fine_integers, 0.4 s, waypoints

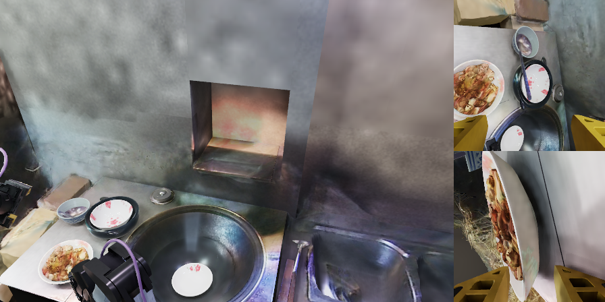R 225 258 34, 43 80 -42, -22 -36 -91, 32. L 211 355 348, 69 30 -66, 72 -17 67, 63. Camera -302 -391 943, 83 22 -52, 26 -97 0
22546,25796,3366,-19520,5148,-3053,3165,21095,35465,34791,19139,18116,11120,6304

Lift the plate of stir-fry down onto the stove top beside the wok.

21473,23695,5347,-19809,5243,-3086,4255,21036,35503,34745,19053,18176,11081,6339
